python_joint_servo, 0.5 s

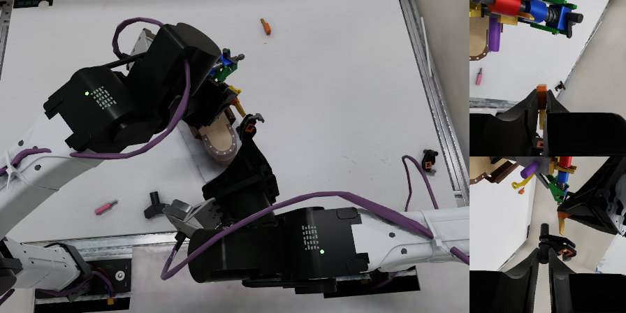R joints 90 74 71 -51 62 -43, 161 -54 293, 88 28 -38, 34 18 92, 11. L joints -54 91 100 -58 -17 -92, 258 -27 293, 61 -34 -72, 47 -58 67, 11. Camera -30 -28 804, 33 -1 -94, -7 -100 -1
right.servo_j([1.573, 1.291, 1.232, -0.890, 1.086, -0.754])
right.gripper.move(0.011)
left.servo_j([-0.942, 1.592, 1.744, -1.009, -0.299, -1.614])
left.gripper.move(0.011)

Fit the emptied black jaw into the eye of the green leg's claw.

right.servo_j([1.574, 1.298, 1.238, -0.895, 1.092, -0.752])
right.gripper.move(0.000)
left.servo_j([-0.943, 1.592, 1.746, -1.024, -0.299, -1.622])
left.gripper.move(0.000)
